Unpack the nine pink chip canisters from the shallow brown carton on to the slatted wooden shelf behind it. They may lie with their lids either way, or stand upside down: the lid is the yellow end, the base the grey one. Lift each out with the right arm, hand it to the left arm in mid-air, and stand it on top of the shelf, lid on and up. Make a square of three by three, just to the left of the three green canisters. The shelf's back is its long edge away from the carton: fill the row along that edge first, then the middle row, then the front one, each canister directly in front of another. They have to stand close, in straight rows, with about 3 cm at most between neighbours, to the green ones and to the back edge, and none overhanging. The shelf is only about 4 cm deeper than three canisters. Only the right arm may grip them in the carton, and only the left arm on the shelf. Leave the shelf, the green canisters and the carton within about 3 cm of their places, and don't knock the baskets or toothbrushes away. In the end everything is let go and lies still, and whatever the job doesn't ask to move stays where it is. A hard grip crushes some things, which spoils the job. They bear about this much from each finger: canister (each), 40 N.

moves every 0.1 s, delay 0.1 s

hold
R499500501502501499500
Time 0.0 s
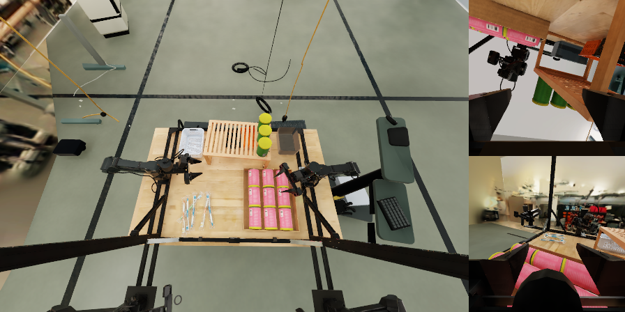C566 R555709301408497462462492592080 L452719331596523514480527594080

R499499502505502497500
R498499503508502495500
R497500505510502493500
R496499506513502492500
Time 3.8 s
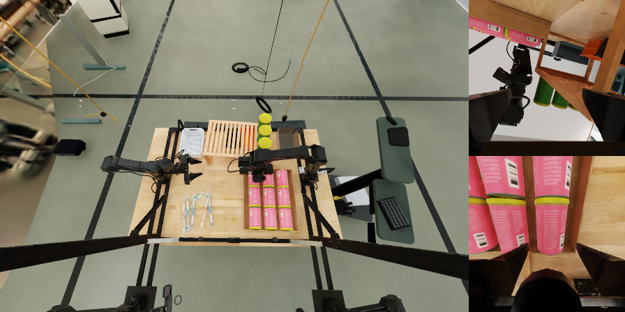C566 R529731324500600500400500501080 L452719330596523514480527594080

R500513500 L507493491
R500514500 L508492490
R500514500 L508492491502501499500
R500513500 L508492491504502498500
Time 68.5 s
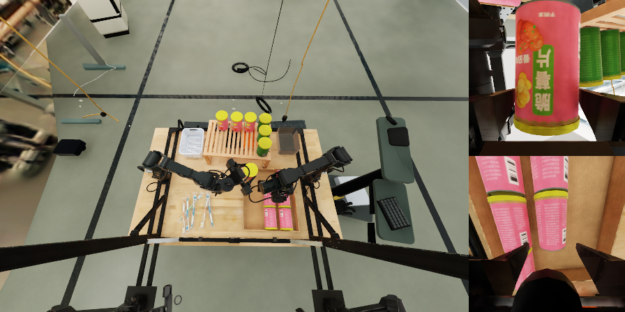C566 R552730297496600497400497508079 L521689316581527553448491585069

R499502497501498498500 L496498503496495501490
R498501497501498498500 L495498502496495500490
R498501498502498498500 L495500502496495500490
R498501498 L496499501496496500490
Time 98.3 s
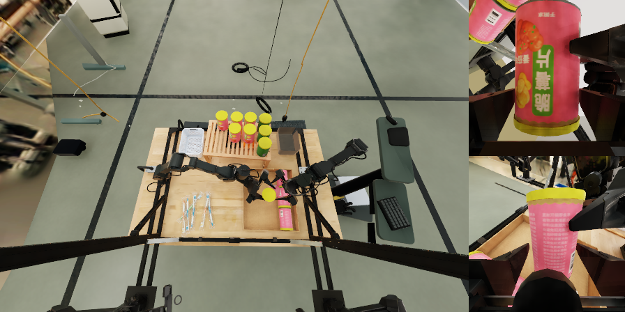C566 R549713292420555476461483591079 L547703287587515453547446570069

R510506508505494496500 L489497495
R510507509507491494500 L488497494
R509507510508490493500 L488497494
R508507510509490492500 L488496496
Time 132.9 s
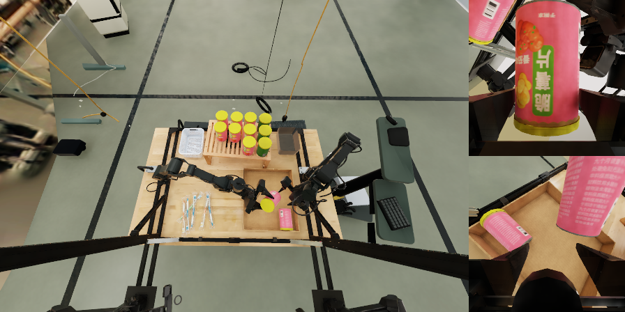C566 R565722284443579478436475573079 L544702276591510460535430563069

R505506487509486491500 L487494505493492501490
R505506487509486491500 L488494506490488502490
R505506487509486490500 L488494506489485502490
R505506487509486490500 L488495507488484502490
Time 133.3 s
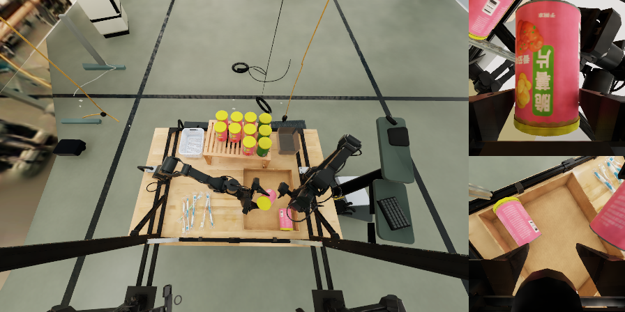C566 R566724279458588479420476556079 L539700279596508472527438573069

R505506487509487491500 L488495507487484502490
R503504492505492495500 L492497504492491501490
R502503493504492495500 L493496504493491501490
R503504492506491493500 L492496504492489501490
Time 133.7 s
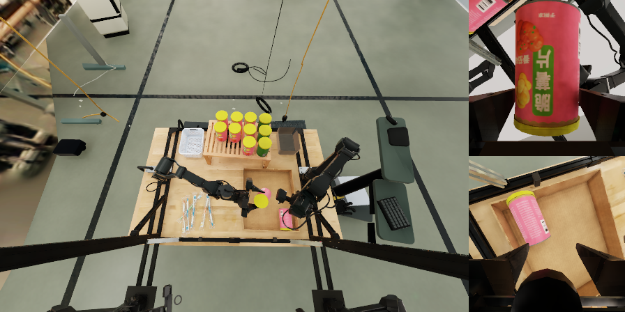C566 R568726275471594482411480541079 L535698281599508489513449585069

R503504492505491494500 L492496504492490501490
R503503493505492495500 L493497504493491501490
R503503493505492495500 L493497504493491502490
R503503493505492495500 L492497504493490502490
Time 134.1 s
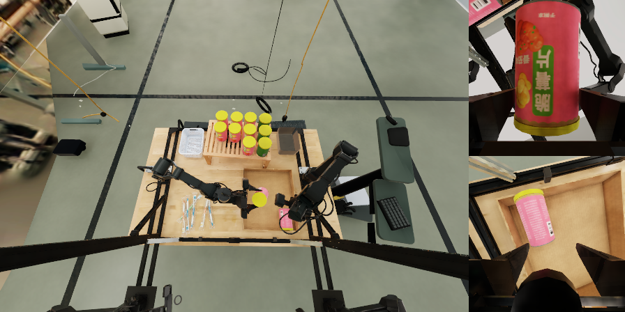C566 R569728272481597486405485528079 L533697283600509502502457590069

R502502495503495496500 L494497503495493501490
R502502495503495496500 L495497501496495500490
R501503495504494496500 L496498502495495500490
R502503495504494496500 L496498502495494501490
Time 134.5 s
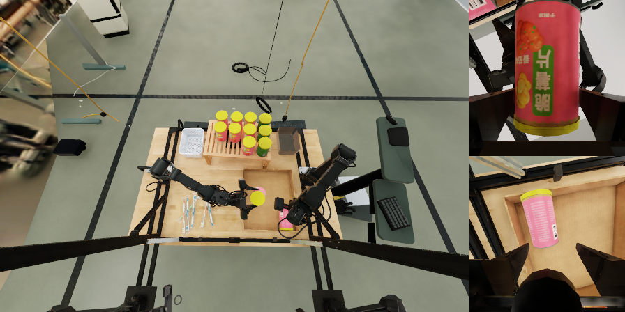C566 R570729270488599490403490520079 L530696284599511512493463593069

R502502495503495497500 L496498502496495501490
R502502496503495497500 L496497502497495501490
R501501498502497498500 L497498501498497500490
R501501497502497498500 L498498501
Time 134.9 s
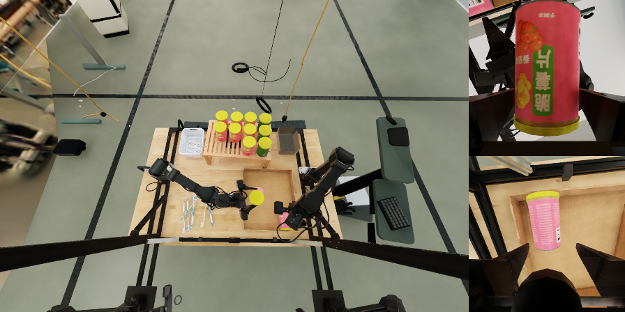C566 R570729268493600494401493512079 L529695285597512519486467594069

R501501496502497497500 L499499500499499500490
R502502496502496497500 L499498500
R502502496502496497500 L499498500498499500490
R502502496502496497500 L499499501
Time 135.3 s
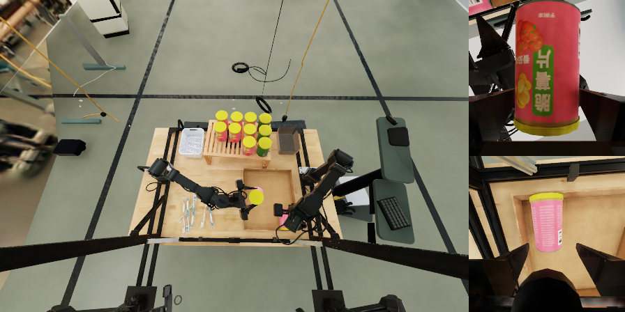C566 R571730267496600497400497508079 L528695285597513520485469594069

R501501497502497498500 L499499500499498500490
R501502496502498498500
R501502496502498499500
R502502497
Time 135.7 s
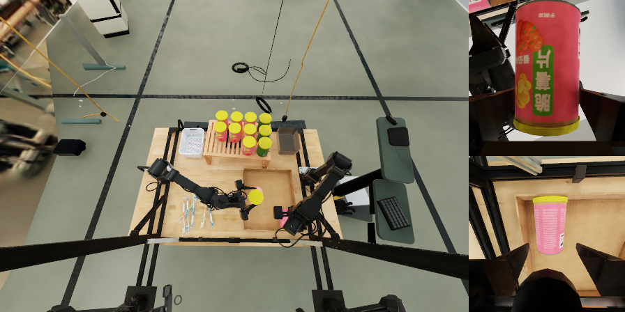C566 R571731265500600500400500504079 L528694285597513522483470594069

hold
hold
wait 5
L498498509499499501490
L494493531495494502490
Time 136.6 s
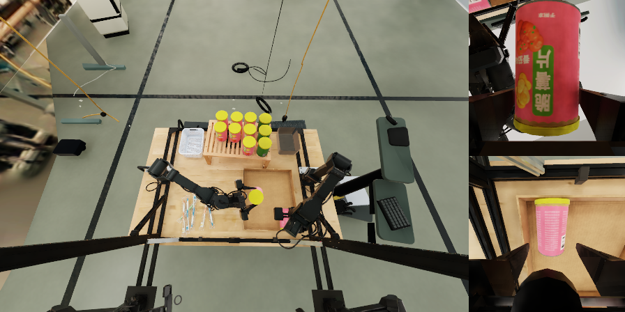C566 R572731264500600500400500503079 L528694286597513522483470594069

L486487560491488503490
L474483582488483504490
L460484595486480504490
L448486596484478503490
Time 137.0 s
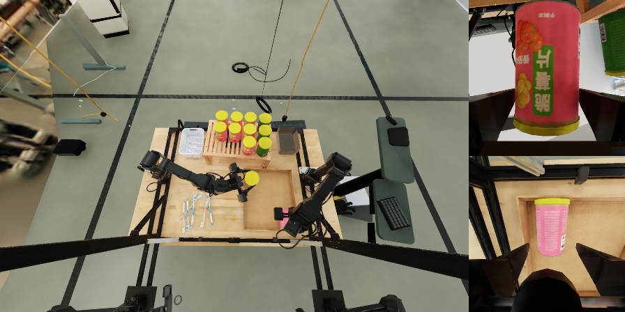C566 R572731264500600500400500503079 L521689312590521537467481592069

L440491588484478502490
L440496572486480502490
L448499552489484501490
L467501530493490500490
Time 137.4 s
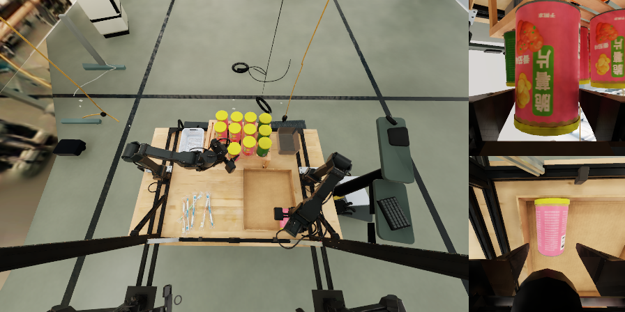C566 R572731264500600500400500503079 L498685345575533557440498580069

L486501512498496500490
L497500502
hold
hold
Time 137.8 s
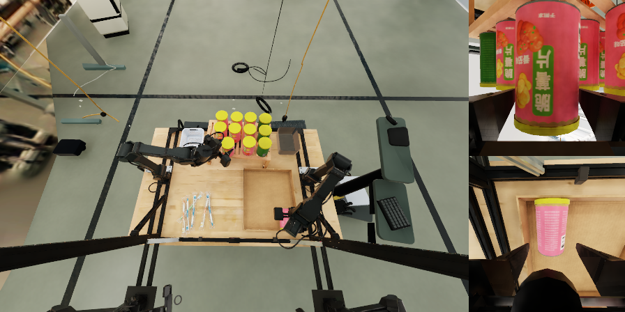C566 R572731264500600500400500503079 L492685350572536560436501576069

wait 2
R500502500 L502501501
R500504500 L503501502
R500508500 L506503505
R500512501 L508504507
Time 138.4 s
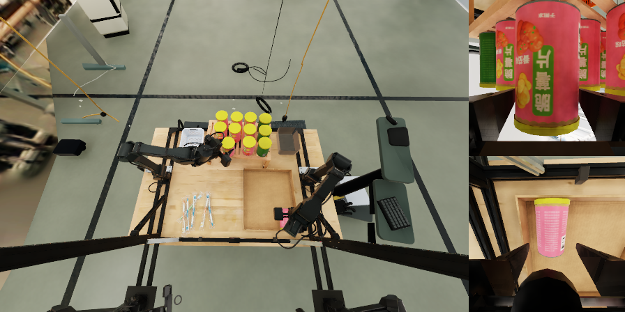C566 R572732264500600500400500503079 L493685351572535560436501576069

R500514501 L510505508
R500513501 L510505508
R500512501 L510505509
R500512500 L510506509
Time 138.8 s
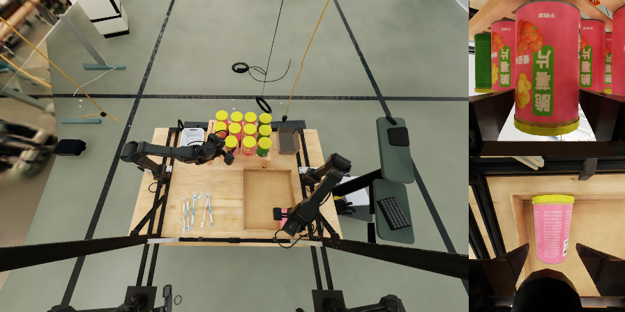C566 R572737265500600500400500503079 L497687354572536560436501576069

R500512500 L508506506
R500512500 L506507505
R500512501 L504507503
R500512500 L502507501
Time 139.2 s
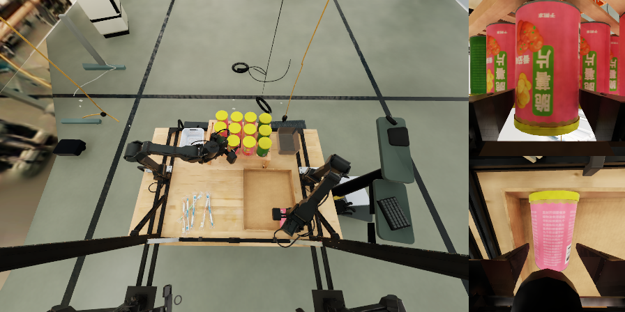C566 R572741265500600500400500503079 L499690357572536560436501576069

R500510500 L501504500500500499514
R500508500 L500503500500500499512
R500505500500500499492 L500502500500500500509
R500503500500500499492 L499502499
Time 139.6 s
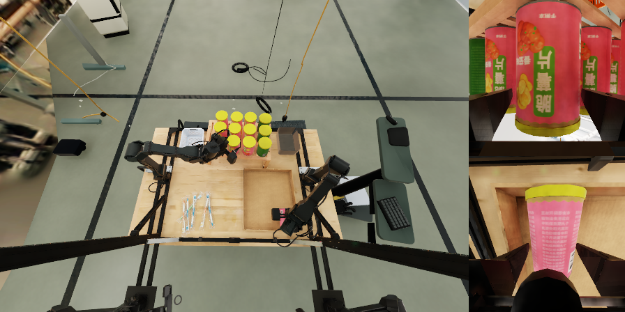C566 R572745265500600500400500503076 L500691357572535560435502576079

R500501501500500500484 L496499497
R500500500500500500484 L494499495
R500498500500500500484 L492497493
R500496500500500500492 L490497492
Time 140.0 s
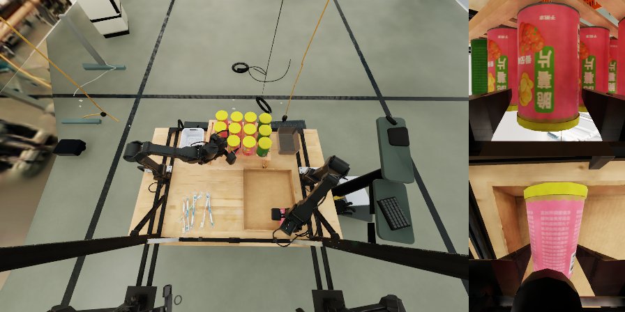C566 R572745265500600500400500503068 L498691355572535560436501577079

R500492500500500500492 L489496491
R500488500500500500492 L489496491
R498487501498502502490 L492495491
R496487502496504504490 L494494492
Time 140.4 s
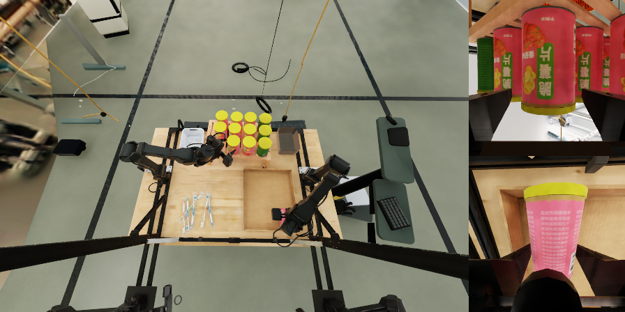C566 R572742265500600500400500503068 L494689352572535560436501577079

R493488503494507505490 L497492492
R492490504493510506490 L500490493
R491490504493511507490 L502488494
R490490504493511508490 L503488493
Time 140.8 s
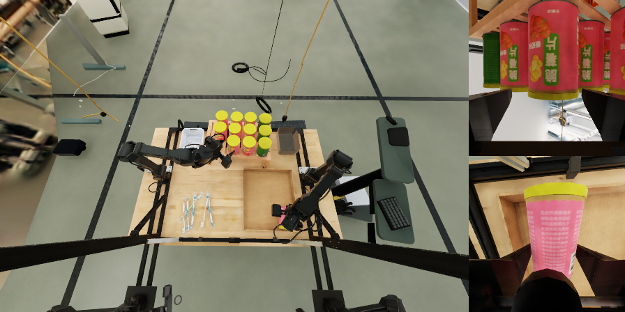C566 R569737266492599492401494514068 L493685349572534560436501577079

R490490504492511508490 L503489493
R490490504492511507490 L503489493
R490490504492510507490 L504488493501503500500
R491490505493510507490 L504488492503506500500
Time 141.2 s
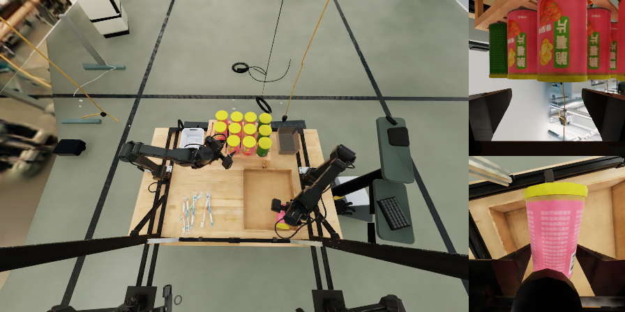C566 R565734267480597484406486529068 L495680346572534560436501577079

R491490505493511508490 L504488492506512499500
R490490504492511508490 L503488492509515498500
R490490505492510507490 L503487492510517498500
R491490505492510507490 L504488491510518498500
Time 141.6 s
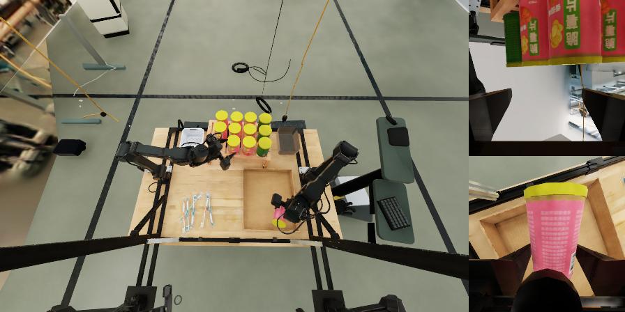C566 R561730269467592478413480544068 L497675343582528549450495586079

R491489505492511508490 L504488492510518498500
R490489504492511508490 L504488491510518498500
R490489504493511507490 L503488491510518498500
R491490505493511507490 L503487490510518498500
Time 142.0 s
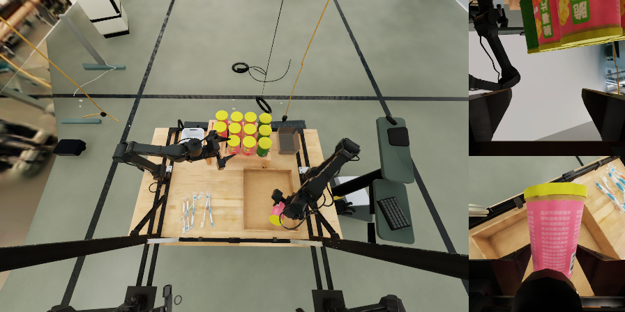C566 R557725271454585474423476559068 L498670340593520530472485595079

R490489505492511508490 L504487490510518498500
R491490505492510507490 L504488490510518498500
R491489505492510507490 L503488491510518497500
R491490505492511507490 L503488491510518498500
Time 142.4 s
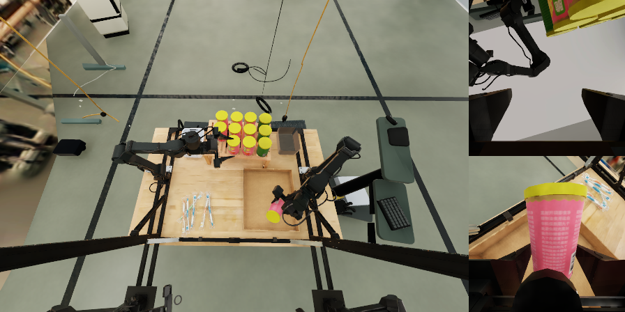C566 R554721273442577474435476572068 L500665336599514508496473596079

R490489505492511508490 L503489491510518498500
R491490505492511508490 L503489490511518498500
R491489505492510508490 L503489490511518498500
R491489505492511507490 L503489491510518498500
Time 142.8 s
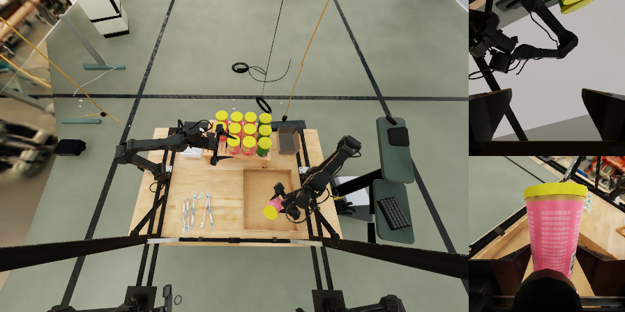C566 R550717275430567475449478583068 L502660332598511484519460590079

R491489505493510507490 L503489491509518498500
R490490505493510507490 L503489491509517498500
R494494503495506504490 L502494494506510499500
R498497501498502502490 L500499498502504500500
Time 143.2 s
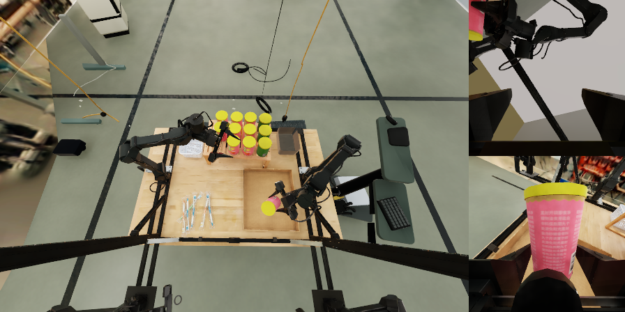C566 R546713277421558480464482591068 L503655328592511461538448576079

hold
hold
hold
hold
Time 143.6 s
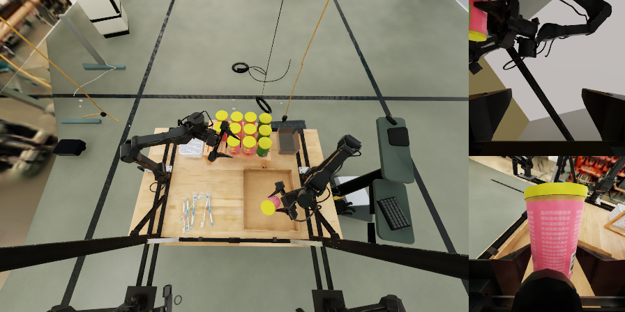C566 R546713277421557480464483592068 L503655328592511462538449577079

hold
L507504496
L525517484501502500500
L545535466502504500500
L558553447502505500500
L558566430502506500500
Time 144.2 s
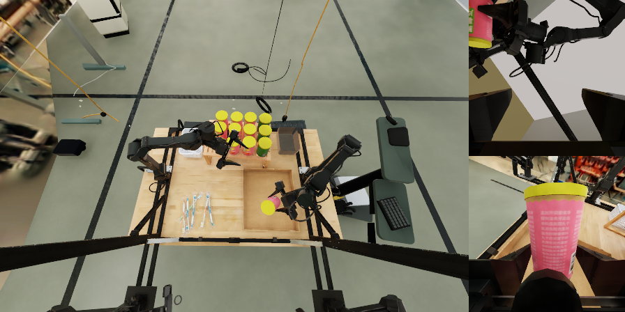C566 R546713277421557480464483592068 L515665318590512458542448574079

L549573421502506500500
L534570422503505500500
L519559433502504500500
L509537458
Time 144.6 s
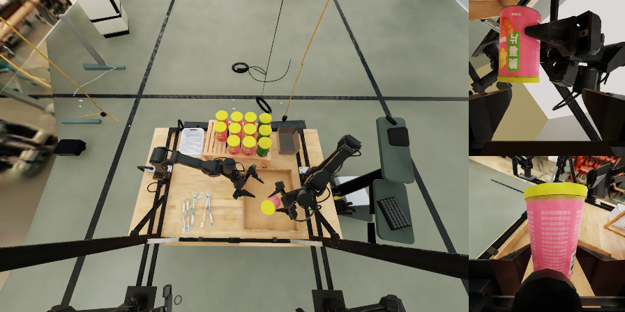C566 R546713277421557480464483592068 L531694287586515451548445568079

L503515484
L501502498
hold
hold
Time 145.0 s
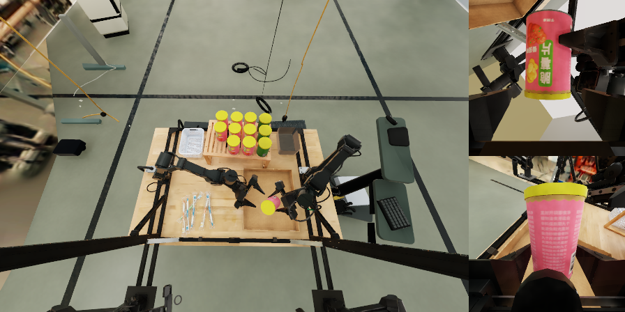C566 R546713277421557480464483592068 L532701280585515450549445567079

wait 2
L502500499
L503500498
L507500496
L510500494
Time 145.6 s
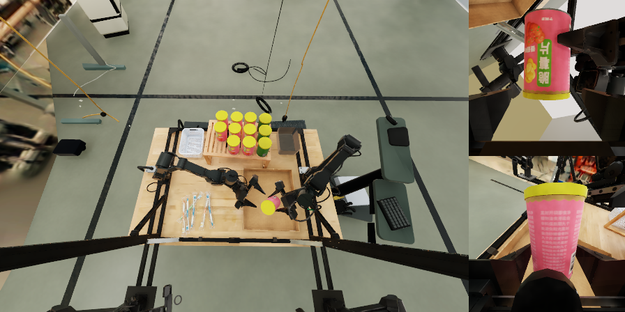C566 R546713277421557480464483592068 L533700279586515450549444567079

L512500493
L512501493
L511501494
L510501494
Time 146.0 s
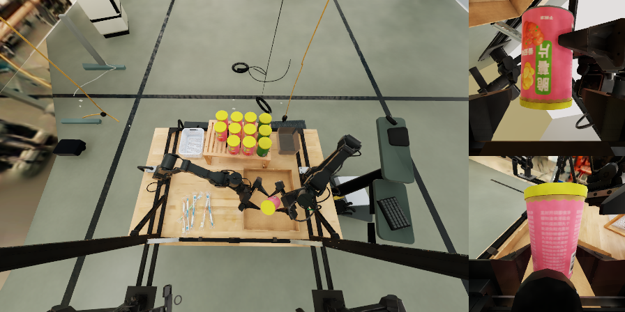C566 R546713277421557480464483592068 L538701276585515450549444567079

L510501494
L509500494
L509501494
L509500494
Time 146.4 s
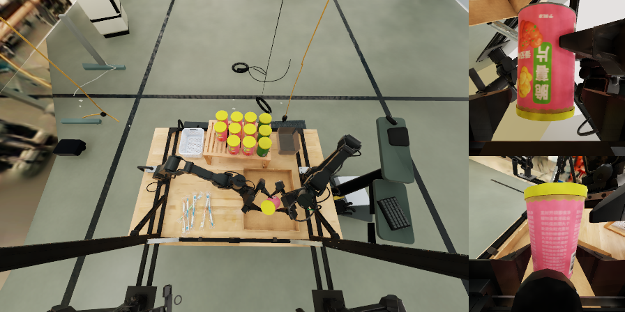C566 R546713277421557480464483592068 L541702274586515450549444567079

L508500495
L506501496
L504500498500501500492
L502500499500501500492
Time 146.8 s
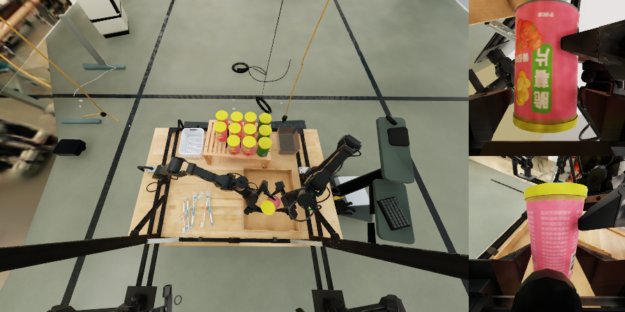C566 R546713277421557480464483592068 L544702272585515450549444567078

L501500500500500500484
L500500499500500500484
R501501500500500500514 L500500500500500500484
R501501500500500500512 L500500500500500500492
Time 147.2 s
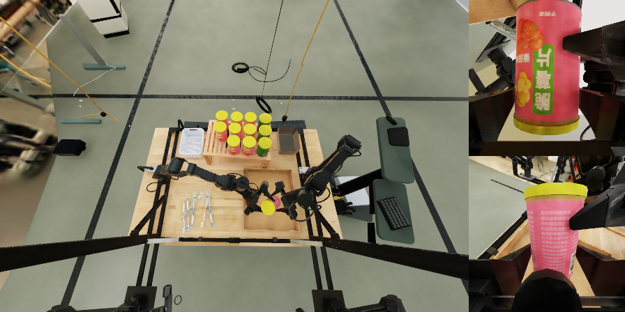C566 R546713277421557480464483592068 L545702272585515450550445567069

R502498501500500500510 L498500499500500500492
R504497502 L497500499500500500492
R507496501 L493497498
R509495502 L490495497
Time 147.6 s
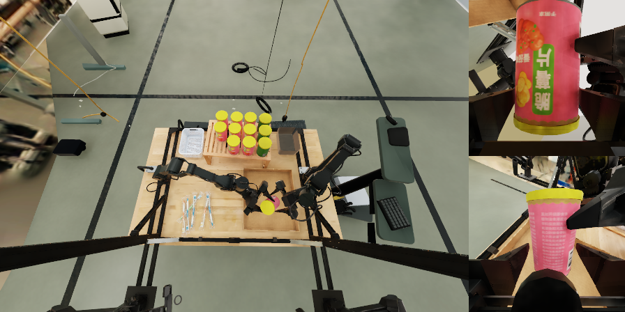C566 R547712277421557480464482591079 L544703272585516450550445567069

R509494502 L489493498
R508495502 L491492501
R505497501 L494493502
R504497501 L495494503499499499490
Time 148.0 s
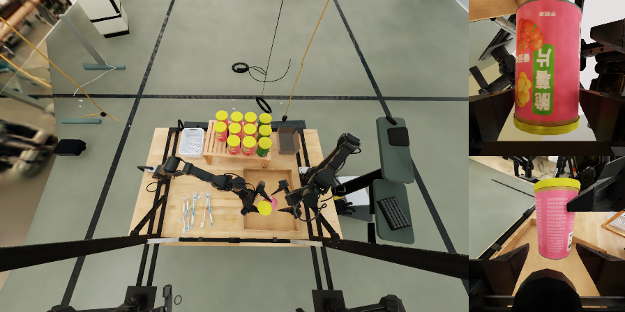C566 R550710278421557480464482591079 L540701271585516450550445567069

R505496501 L495493503
R506497501 L495493503499499500490
R504497500 L496494503
R503498501 L496494502498497500490
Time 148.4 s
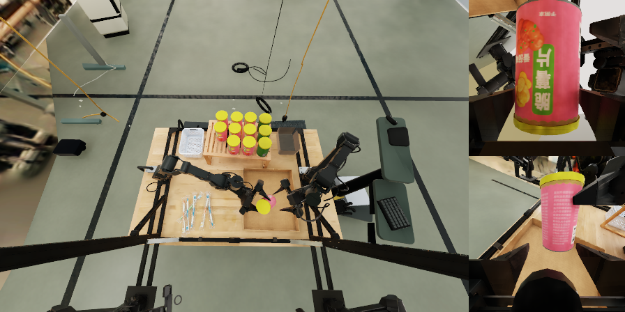C566 R552709278421557480464482591079 L538698273586515450549445568069

R503498501 L496495503497495501490
R504498501 L497495503497494501490
R504498501 L497495502497495500490
R503498501 L497494503498496500490
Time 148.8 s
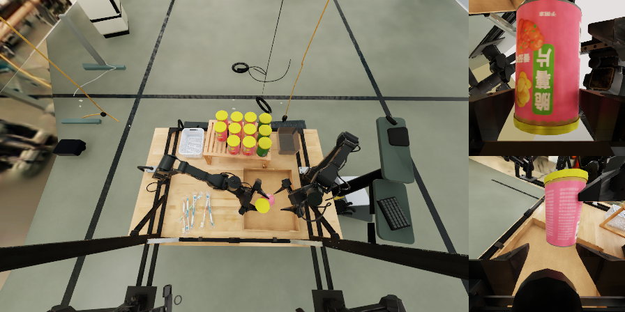C566 R553708279421557480464482591079 L537697274589515457544448573069

R502498500 L498495502498497500490
R502498500 L498495502498496500490
R503498500 L497496501497495500490
R503498501 L496495502496494500490
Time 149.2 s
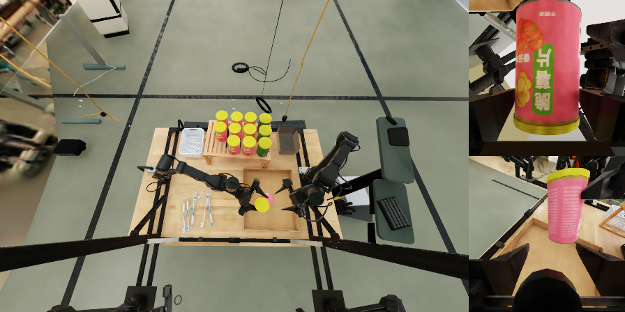C566 R554707279421557480464482591079 L536696275591514461541450576069

R503498501 L497496502496494501490
R503498500 L497495503496494501490
R502499500 L497495502498495500490
R502499500 L497496501498496500490
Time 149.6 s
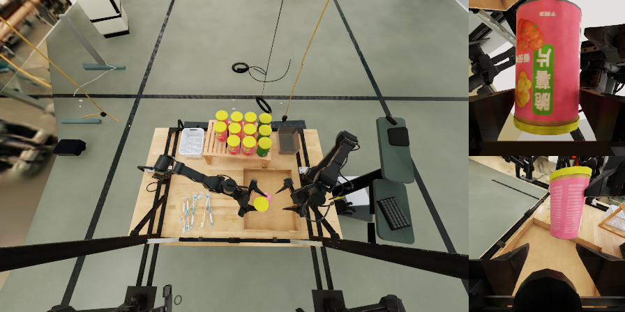C566 R555706279421557480464482591079 L535695276594513468535454582069

R503499501 L497495502497495500490
R502498500 L498496501498497500490
L499498500
hold
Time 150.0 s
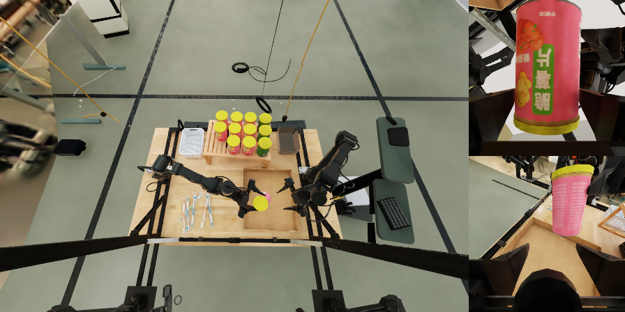C566 R556706279421557480464482591079 L534694276595513473530456585069

hold
L500498500
L500498500
hold
L498497505498498501490
L493493519495493504490
L484488538491485508490
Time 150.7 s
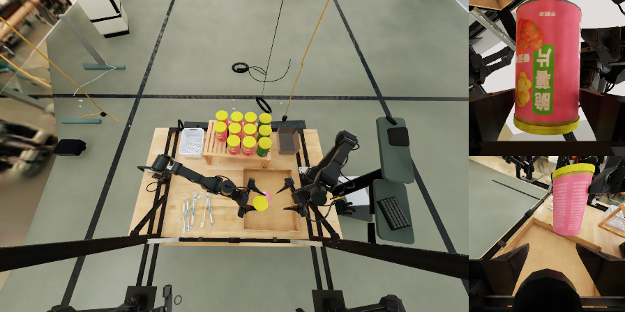C566 R556706279421557480464482591079 L533693278596514474530457585069

L472485557487477510490
L459485568484472510490
L447486577482468510490
L435489580482466508490
